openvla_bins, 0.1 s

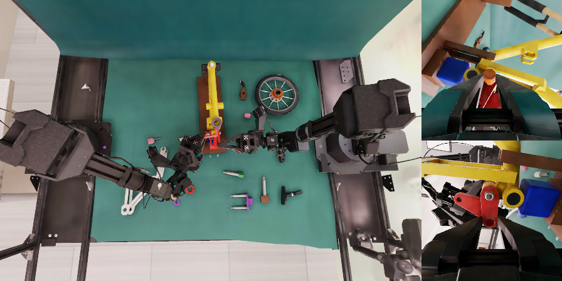R 33 17 699, -100 6 -4, -3 7 100, 19. L -26 -14 696, 43 -78 46, 0 -51 -86, 15. Camera 793, 2 -22 -97

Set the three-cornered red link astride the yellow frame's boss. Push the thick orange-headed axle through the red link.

128 128 128 128 128 128 0 128 128 128 128 128 128 0
